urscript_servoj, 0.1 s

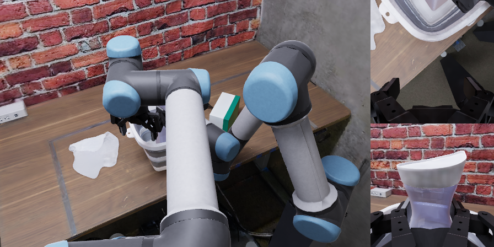R joints -151 -61 133 -249 -104 1, 466 91 251, 96 26 -5, 26 -97 0, 48. L joints -205 -116 116 -90 -91 18, 332 240 305, 0 -1 -100, -68 -73 1, 85. Camera -275 408 958, 63 -33 -70, -47 -88 -1
servoj([-2.6402, -1.0578, 2.3171, -4.3471, -1.8106, 0.0109]) # right
rq_move(110) # right
servoj([-3.5741, -2.0250, 2.0195, -1.5661, -1.5850, 0.3120]) # left
rq_move(0) # left

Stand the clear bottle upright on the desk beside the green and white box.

servoj([-2.6401, -1.0772, 2.3168, -4.3280, -1.8106, 0.0108]) # right
rq_move(229) # right
